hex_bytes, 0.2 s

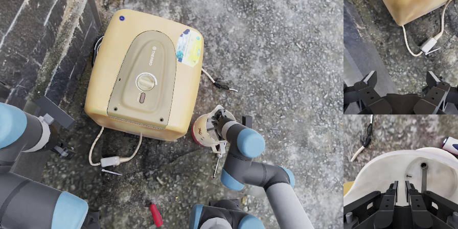R 324 816 158, -2 91 41, 12 40 -91, 13. L -224 642 52, -1 100 0, 79 0 -62, 85. Camera 957, 16 96 21, 99 -17 0

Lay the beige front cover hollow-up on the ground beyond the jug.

812726624800800800D7B800800800800800800003
